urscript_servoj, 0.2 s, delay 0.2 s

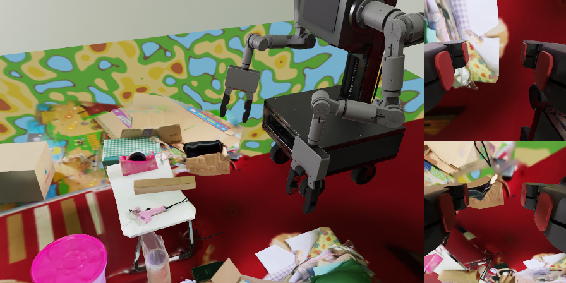R joints 94 -108 75 93 -18 -90 -46, 410 -320 292, 20 3 -98, -84 51 -15, 106. L joints -85 -80 121 -106 -4 93 -34, 410 396 270, 6 0 -100, -1 -100 0, 106. Torso joints 276. Base. Camera 1209 1432 1435, -29 -77 -56, -93 36 0
servoj([1.6339, -1.8904, 1.3047, 1.6316, -0.3142, -1.5659, -0.8063]) # right
rq_move(0) # right
servoj([-1.4754, -1.3907, 2.1039, -1.8557, -0.0721, 1.6262, -0.5963]) # left
rq_move(0) # left
set_torso([0.276])
set_base([0.000, 0.000, 0.0000])

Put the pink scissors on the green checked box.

set_base([0.018, 0.009, -0.0005])
